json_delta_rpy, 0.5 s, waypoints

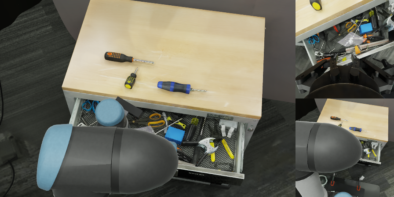R 417 173 13, 22 -3 -97, -37 -93 -6, 48. Camera -178 -24 1294, 51 10 -86, 19 -98 0

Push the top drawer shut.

{"arm": {"position": {"x": -81.8, "y": 53.8, "z": -58.6}, "rotation": {"roll": -4.3, "pitch": -1.7, "yaw": 22.2}}}
